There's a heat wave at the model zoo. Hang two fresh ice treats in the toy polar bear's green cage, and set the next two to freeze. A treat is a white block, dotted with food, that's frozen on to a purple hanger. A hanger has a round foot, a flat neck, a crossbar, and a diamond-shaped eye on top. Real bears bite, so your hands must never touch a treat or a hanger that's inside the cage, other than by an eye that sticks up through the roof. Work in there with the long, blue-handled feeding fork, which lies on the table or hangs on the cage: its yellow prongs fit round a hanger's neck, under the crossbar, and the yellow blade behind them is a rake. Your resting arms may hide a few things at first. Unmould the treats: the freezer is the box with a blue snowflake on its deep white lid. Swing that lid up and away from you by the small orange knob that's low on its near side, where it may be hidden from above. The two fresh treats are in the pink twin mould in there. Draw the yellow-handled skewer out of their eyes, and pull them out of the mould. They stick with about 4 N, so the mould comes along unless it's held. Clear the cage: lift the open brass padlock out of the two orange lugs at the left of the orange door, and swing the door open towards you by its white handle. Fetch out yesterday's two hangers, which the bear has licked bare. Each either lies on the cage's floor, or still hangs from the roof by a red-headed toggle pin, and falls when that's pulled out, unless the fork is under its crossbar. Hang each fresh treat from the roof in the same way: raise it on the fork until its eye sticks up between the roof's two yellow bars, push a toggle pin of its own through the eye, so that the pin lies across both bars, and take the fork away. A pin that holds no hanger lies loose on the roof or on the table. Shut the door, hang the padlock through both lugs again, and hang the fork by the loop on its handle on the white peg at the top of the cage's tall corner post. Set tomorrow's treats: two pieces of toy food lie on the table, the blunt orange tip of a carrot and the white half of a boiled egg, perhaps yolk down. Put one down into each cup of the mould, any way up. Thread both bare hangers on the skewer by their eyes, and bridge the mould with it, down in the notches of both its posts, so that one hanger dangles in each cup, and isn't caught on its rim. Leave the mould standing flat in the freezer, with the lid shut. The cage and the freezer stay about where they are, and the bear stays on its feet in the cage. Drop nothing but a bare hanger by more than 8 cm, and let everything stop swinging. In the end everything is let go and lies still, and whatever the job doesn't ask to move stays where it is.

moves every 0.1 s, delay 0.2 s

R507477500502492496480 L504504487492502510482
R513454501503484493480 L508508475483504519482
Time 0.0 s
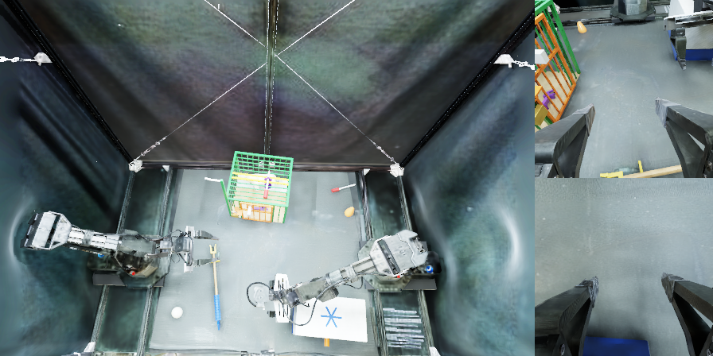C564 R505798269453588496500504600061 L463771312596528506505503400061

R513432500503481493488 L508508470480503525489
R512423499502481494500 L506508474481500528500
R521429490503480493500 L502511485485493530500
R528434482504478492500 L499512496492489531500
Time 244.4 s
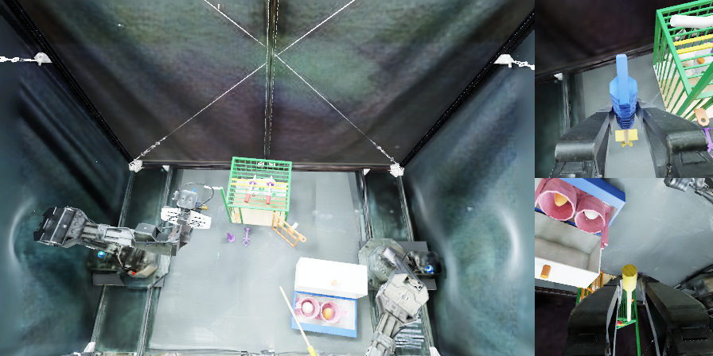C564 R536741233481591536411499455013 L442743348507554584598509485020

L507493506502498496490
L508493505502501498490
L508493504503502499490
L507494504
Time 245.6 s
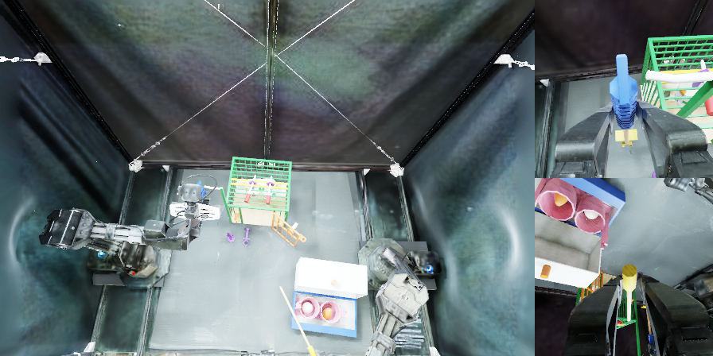C564 R536741233481591536411499455013 L450738353508550586600498491020

L499498501
hold
hold
hold
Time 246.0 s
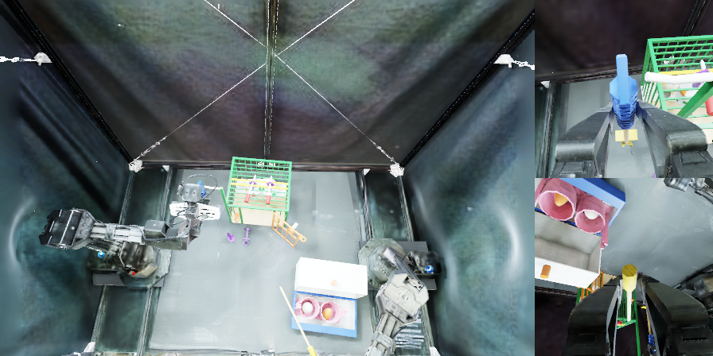C564 R536741233481591536411499455013 L449738353509549587600499491020

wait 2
L501501499
L503503499499500502490
L507503499
L511503498
L513503498
L513504498
L509503498
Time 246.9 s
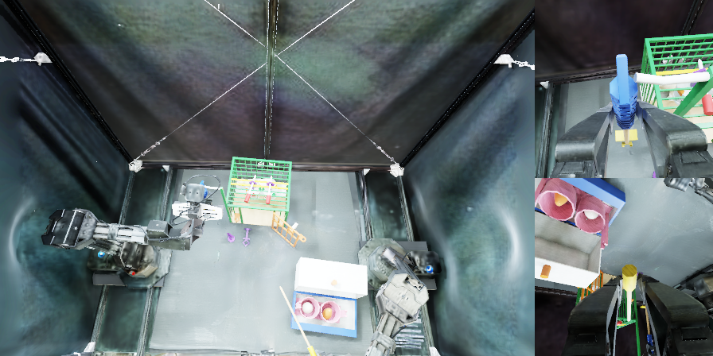C564 R536741233481591536411499455013 L452738353508549587600500490020

L507503498
L508504498
L509504498
L507503499
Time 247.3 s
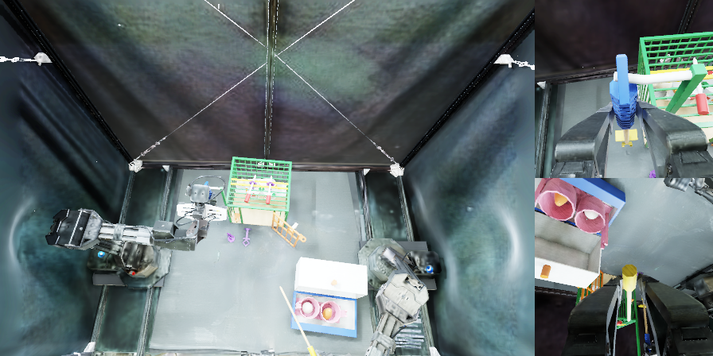C564 R536741233481591536411499455013 L455739353508549587600501490020

L505505499
L504507499
L503507499
L501505499
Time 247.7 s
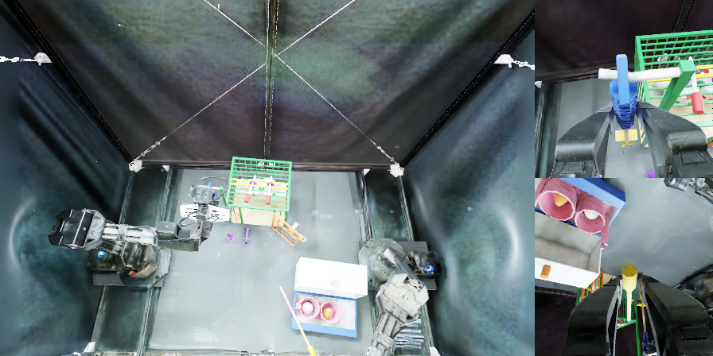C564 R536741233481591536411499455013 L457740352508550586600501490020

L500504500
L499504500
L499504500
L499503500
L499503500
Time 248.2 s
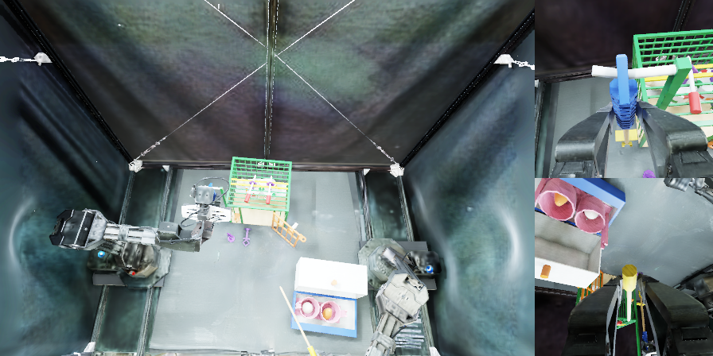C564 R536741233481591536411499455013 L458741352508550586600500490020

L499502500
hold
hold
hold
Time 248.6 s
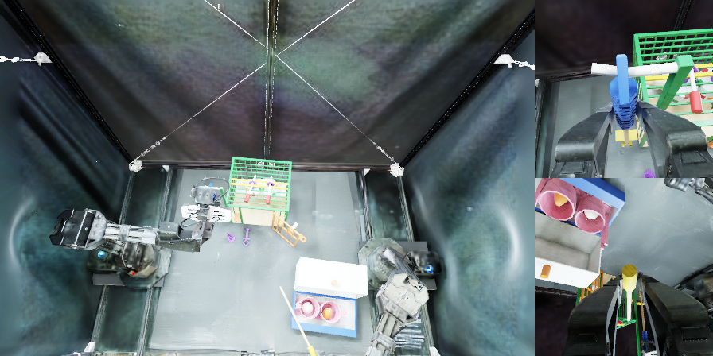C564 R536741233481591536411499455013 L458741352508550586600500490020

hold
hold
L499500500500500500514
L499500500500500500513
L500500500500500500511
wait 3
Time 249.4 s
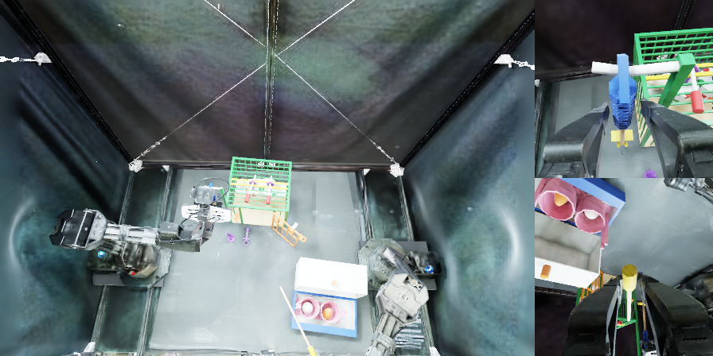C564 R536741233481591536411499455013 L457742352508550586600501490032

hold
hold
hold
hold
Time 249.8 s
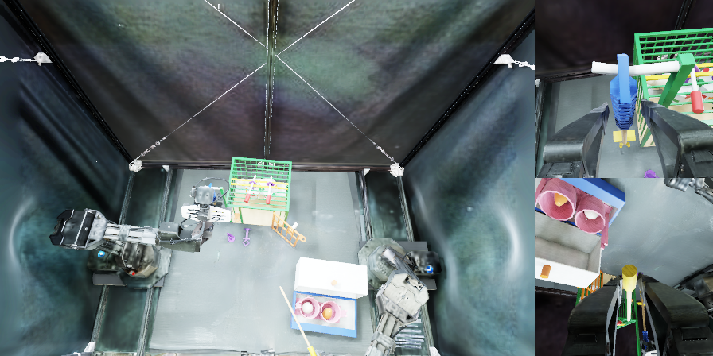C564 R536741233481591536411499455013 L457742352508550586600501490032

hold
L500494489
L500487479500500499500
L503490469498502499500
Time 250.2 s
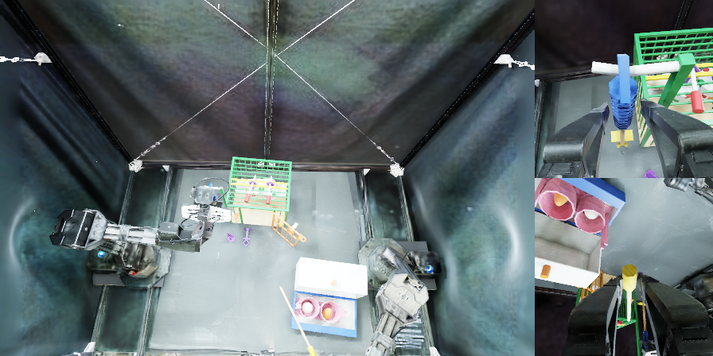C564 R536741233481591536411499455013 L457742352507550586600501491032

L506496465495505500500
L507516461494494500500
L508532458495483499500
L508543454496474500500
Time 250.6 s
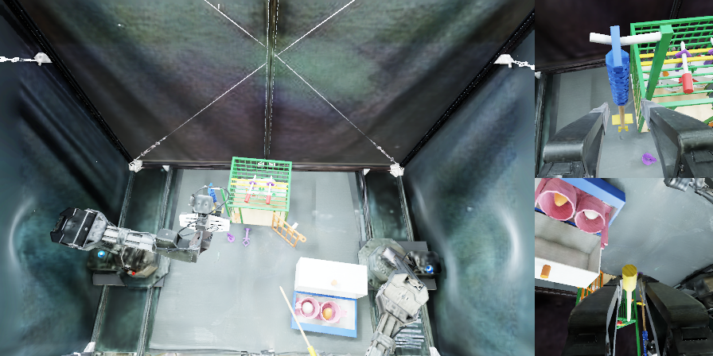C564 R536741233481591536411499455013 L458741343508552585600501490032

L507546452496471501500
L509548456496469501500
L510551460496468500500
L515554477496467499500
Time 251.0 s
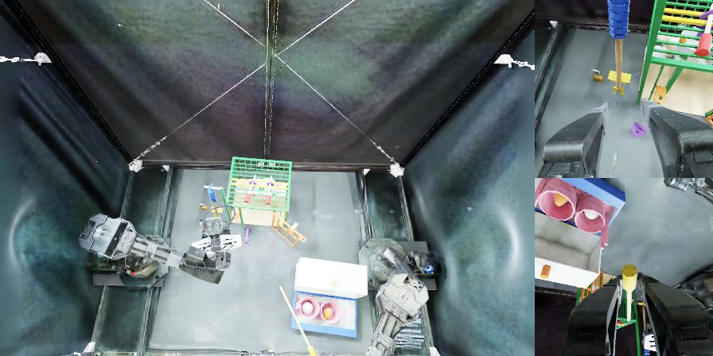C564 R536741233481591536411499455013 L461757327482557580598500522032

L519556492496466499500
L522556508496466498500
L523555515496467498500
L524555518497467497500
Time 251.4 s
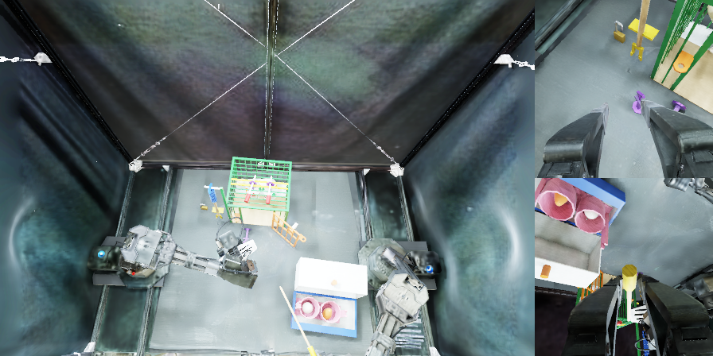C564 R536741233481591536411499455013 L466777320453560565581500559032

L525554518497467497500
L517532510497479498500
L508511503498491499500
L504498496
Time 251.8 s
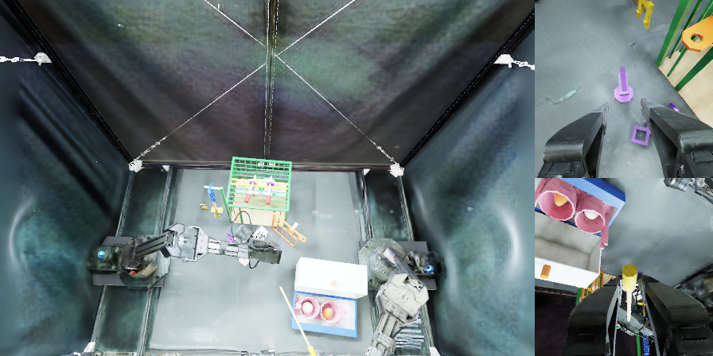C564 R536741233481591536411499455013 L474798327434563541552500585032

L503495494
L503494495
L503494495
L502495496
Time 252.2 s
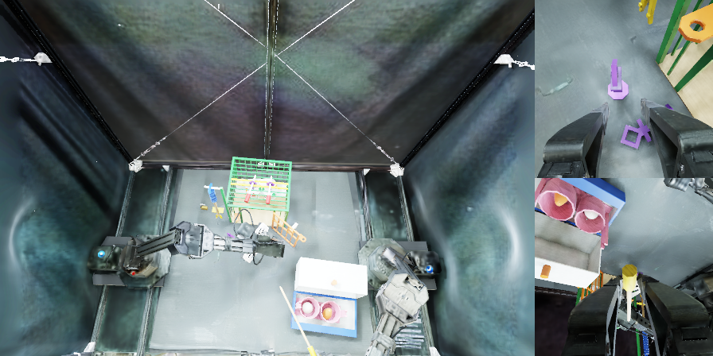C564 R536741233481591536411499455013 L475801328432563537548500588032

L501495498
L501496499
L501496500
L501496500
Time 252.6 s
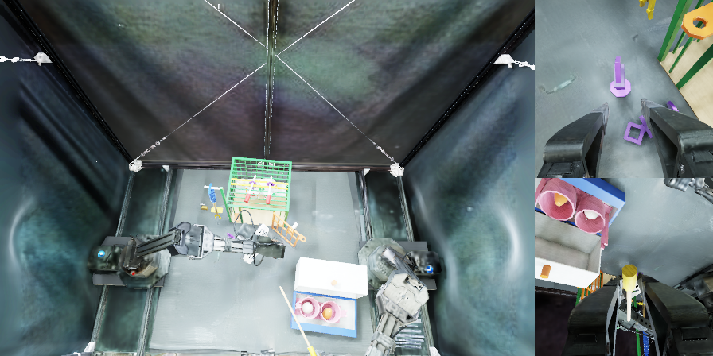C564 R536741233481591536411499455013 L476800327432563537548501588032

L501498500
hold
hold
hold
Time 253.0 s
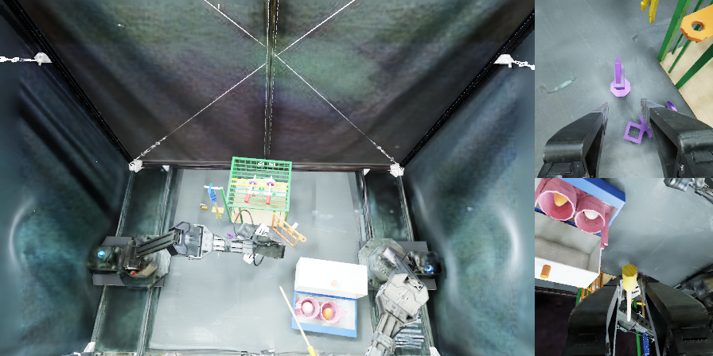C564 R536741233481591536411499455013 L476799327432564536548501588032

L492505502500504499500
L485510503500507499500
L484510502500507501500
L484511504500505502500
L485511506500503502500
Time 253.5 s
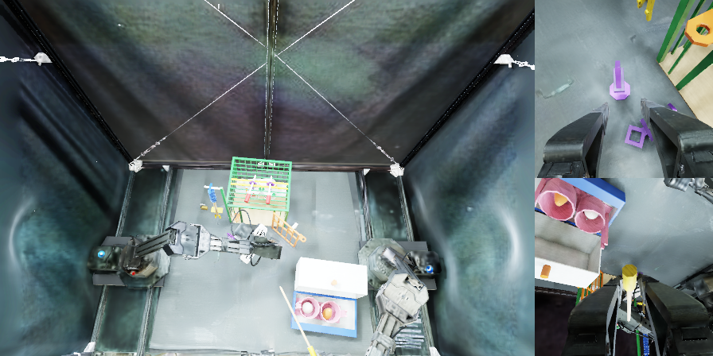C564 R536741233481591536411499455013 L474801328435565539551499586032

L486511507
L488509506
L489508506
L489508506
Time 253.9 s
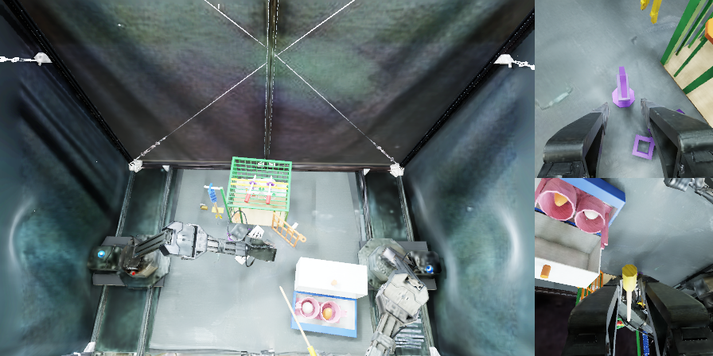C564 R536741233481591536411499455013 L471803328437565542555499583032

L489508506
L489508506
L489508506
L491506505
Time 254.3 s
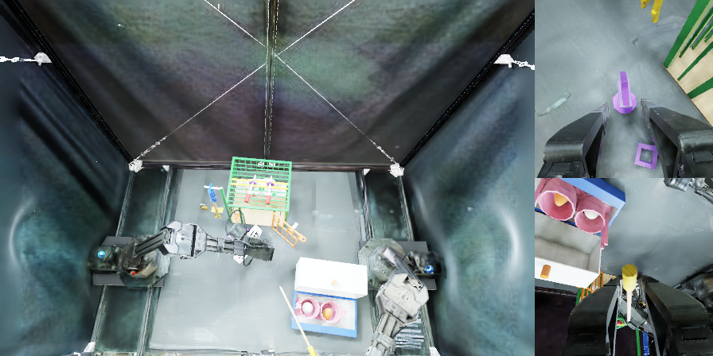C564 R536741233481591536411499455013 L469805329437565542555499583032

L493504504
L494503504
L494503504
L494503504
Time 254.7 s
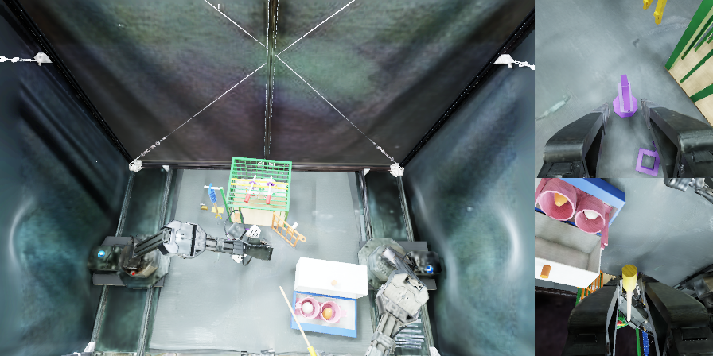C564 R536741233481591536411499455013 L468806330437566542555499583032

L494503503
L495502502
L497502501
hold
hold
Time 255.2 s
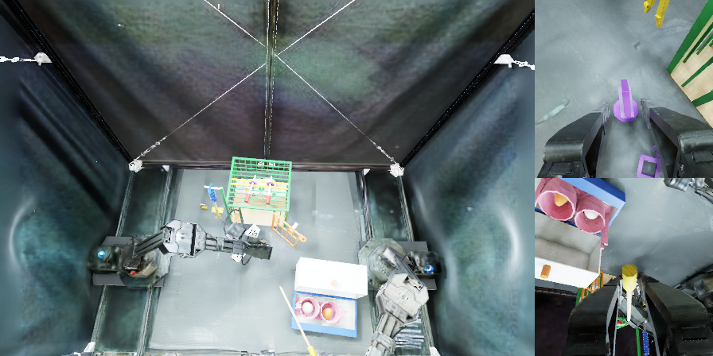C564 R536741233481591536411499455013 L467807331436565542555500584032

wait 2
L500501500500501500468
L500501500500501500468
L500500500500501500482
L500500499500500500490
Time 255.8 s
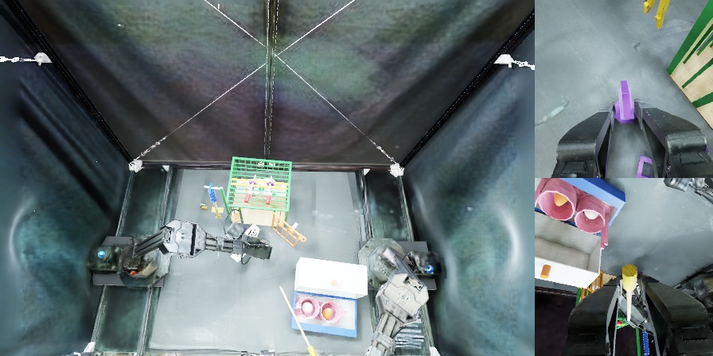C564 R536741233481591536411499455013 L467807331436565542555500583015

L500500499500500500490
L500500499500500500490
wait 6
L501486499500501500490
L501473498501502500490
L510465492505512498490
L519463485508521496490
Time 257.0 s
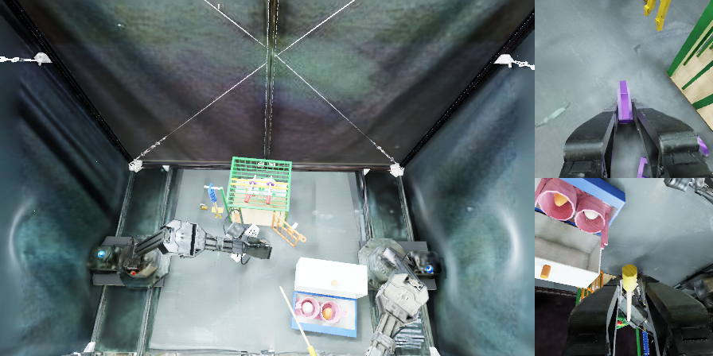C564 R536741233481591536411499455013 L466805331436564542555500584011

L521457481506529497490
L519451482502533498490
L517447487500534499490
L517446489500534499490
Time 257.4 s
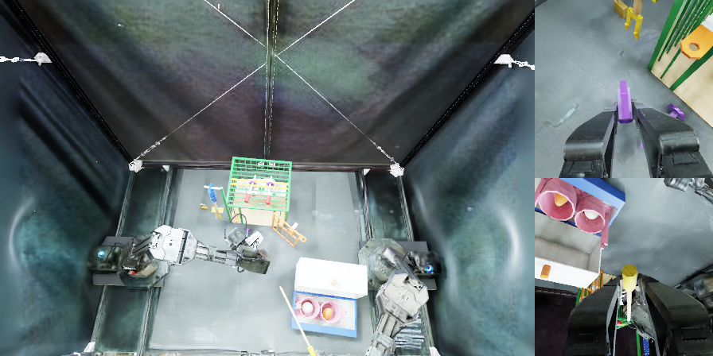C564 R536741233481591536411499455013 L471792326450562561574494567011

L517447488500535499490
L517447487500535499490
L517447486500535499490
L518447486501534499490
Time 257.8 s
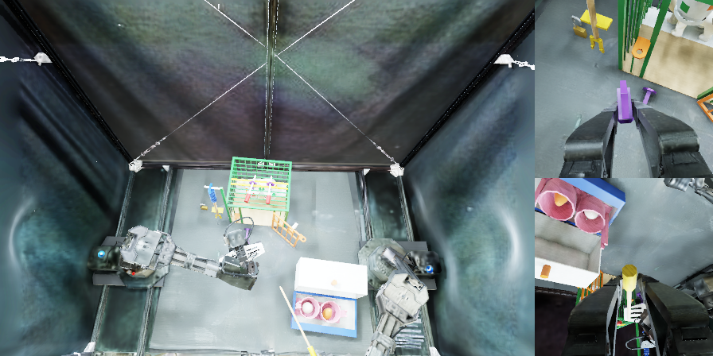C564 R536741233481591536411499455013 L476774321479563575595496530011

L521454483501534499490
L525461479501534499490
L530475472500535499490
L535484465500535499490
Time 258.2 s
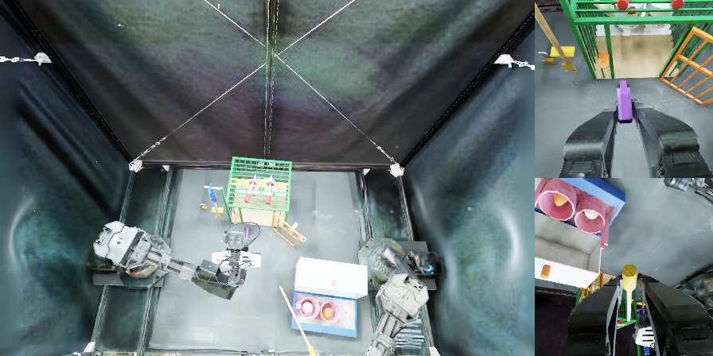C564 R536741233481591536411499455013 L482757316511563577599497489011

L539492461501535499490
L541495458501535499490
L542495457501535499490
L542495456501535499490
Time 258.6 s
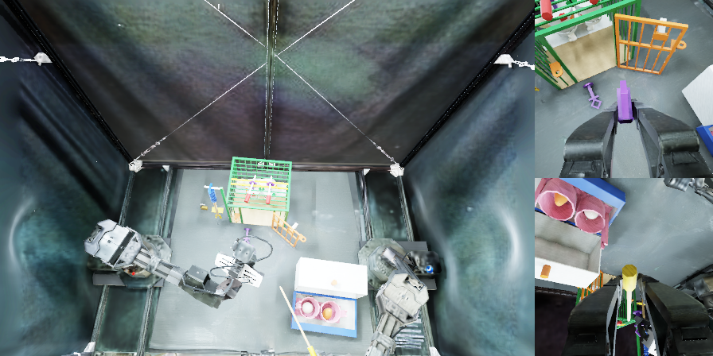C564 R536741233481591536411499455013 L493752305541564565586497449011

L543496456500535499490
L544496454500535499490
L531495469499523498490
L518494485499510497490
